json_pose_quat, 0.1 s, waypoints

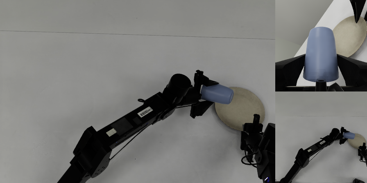R 326 -378 25, 73 0 -69, 69 -1 73, 25. L 424 -257 117, 33 -91 -26, -57 3 -82, 67. Camera -34 6 883, 51 1 -86, 3 -100 1
{"right": {"position": [0.326, -0.378, 0.025], "rotation": [0.280, 0.654, 0.645, 0.280], "gripper": 0.025}, "left": {"position": [0.424, -0.257, 0.117], "rotation": [0.061, 0.346, -0.715, 0.605], "gripper": 0.067}}

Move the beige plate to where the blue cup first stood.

{"right": {"position": [0.320, -0.377, 0.019], "rotation": [0.268, 0.661, 0.647, 0.271], "gripper": 0.026}, "left": {"position": [0.424, -0.258, 0.112], "rotation": [0.059, 0.347, -0.718, 0.601], "gripper": 0.027}}
